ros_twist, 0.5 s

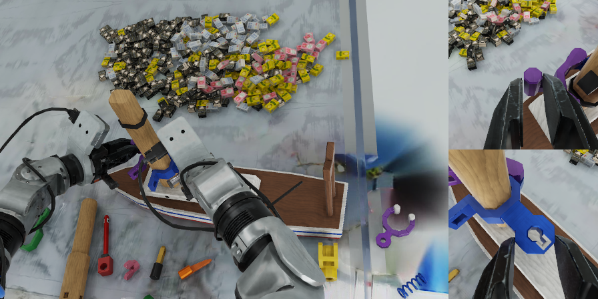R 366 41 102, 54 46 -71, 65 -76 0, 30. L 405 154 116, 71 -51 -49, -61 -79 -5, 14. Camera 0 -198 717, 53 25 -81, 14 -97 -21

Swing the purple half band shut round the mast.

right_twist: {linear: {x: 0.000, y: 0.000, z: 0.000}, angular: {x: 0.00, y: 0.00, z: 0.00}}
right_gripper: {position: 0.000}
left_twist: {linear: {x: -0.017, y: -0.005, z: 0.001}, angular: {x: 0.01, y: 0.02, z: 0.30}}
left_gripper: {position: 0.000}
